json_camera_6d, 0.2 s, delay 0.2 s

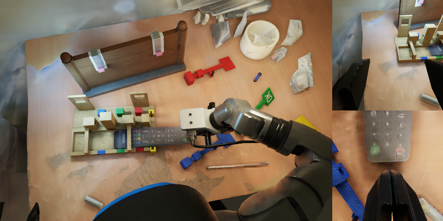R 81 62 682, -42 36 83, -6 -93 37, 0. L -284 188 477, 2 -77 64, 100 1 -1, 63. Camera 687, 0 -34 -94
{"right": {"position": [0.081, 0.062, 0.682], "rotation": [-0.904, -0.105, -0.414, -0.062, -0.926, 0.371], "gripper": 0.000}, "left": {"position": [-0.284, 0.188, 0.477], "rotation": [-0.002, -0.642, -0.766, 1.000, 0.014, -0.015], "gripper": 0.063}}

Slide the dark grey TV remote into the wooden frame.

{"right": {"position": [0.083, 0.066, 0.693], "rotation": [-0.905, -0.108, -0.412, -0.060, -0.926, 0.373], "gripper": 0.000}, "left": {"position": [-0.284, 0.188, 0.477], "rotation": [-0.002, -0.641, -0.767, 1.000, 0.013, -0.014], "gripper": 0.063}}
